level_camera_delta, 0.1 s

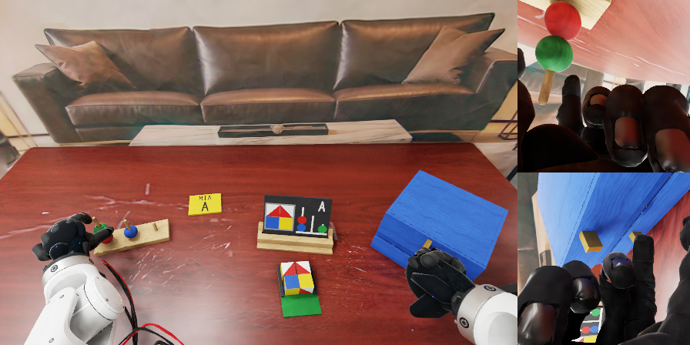R 350 515 240, 68 71 18, 38 -13 -92, 24, tips -52 -138 167, -25 -167 160, -30 -151 102, -14 -149 95, -3 -130 70. L -376 546 395, 20 57 80, -92 -18 35, 43, tips -35 129 203, -16 173 194, -1 133 118, 2 131 100, 14 126 83. Camera 616, 0 68 73, 100 0 0

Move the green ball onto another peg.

R500500500500500500504t501500500i500501500r500500500 L500507502500500500499t500500500m500500500l500500500
